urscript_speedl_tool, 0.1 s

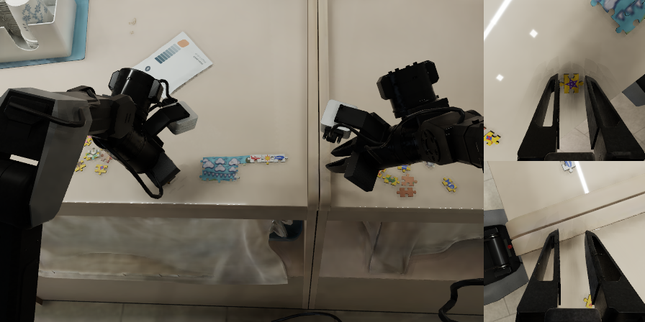R 80 807 397, -60 77 24, 37 0 93, 19. L -197 840 403, 16 98 11, 63 -1 -77, 19. Camera 862, -8 89 44, 100 8 0

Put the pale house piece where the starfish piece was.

speedl(in_tool([0.000, 0.000, 0.000, 0.00, 0.00, 0.00]), a=5) # right
rq_move(199) # right
speedl(in_tool([-0.003, -0.003, -0.003, 0.00, 0.00, 0.00]), a=5) # left
rq_move(205) # left
